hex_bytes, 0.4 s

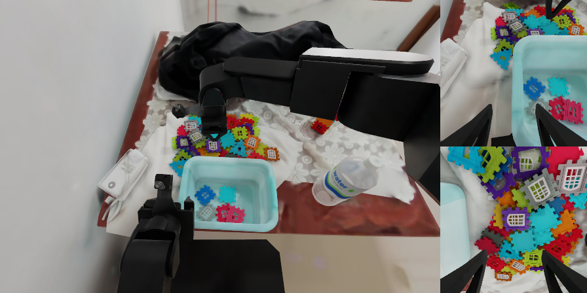R -13 488 336, 0 100 -4, -7 4 100, 64. L -95 456 115, 2 71 70, 100 0 -3, 50. Base. Camera 609, 1 87 50, 100 -1 0

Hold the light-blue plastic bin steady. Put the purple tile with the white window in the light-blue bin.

83285A8FE7F882B83E59A7ED8529017E78038277F8800800800
